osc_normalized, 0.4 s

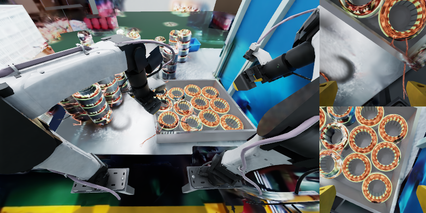R 276 -345 284, 42 21 -88, 42 -91 -1, 94. L 242 47 202, 15 -9 -98, -72 -69 -5, 78. Camera -75 1 567, 64 -2 -77, -2 -100 1

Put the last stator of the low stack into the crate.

[0.000, 0.000, 0.000, 0.000, 0.000, 0.000, -1.00, 0.013, 0.320, 0.206, -0.044, -0.064, 0.050, -0.99]
